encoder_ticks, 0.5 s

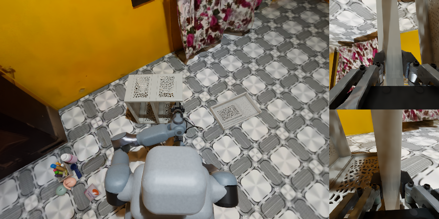R joints -53 81 -19 55 21 22 39, 564 -83 109, 97 -5 -24, -3 -100 7, 22. L joints 20 -75 40 -102 102 -17 82, 563 -58 384, 84 -4 -54, 2 100 -5, 23. Camera 7 14 1444, 43 2 -90, 2 -100 -2
1447,2974,1827,2679,2289,2293,2491,22,2277,1194,2503,884,3205,1857,2980,23

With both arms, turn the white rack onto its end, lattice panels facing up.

1478,2985,1793,2631,2351,2329,2475,0,2291,1173,2511,916,3241,1844,2968,0
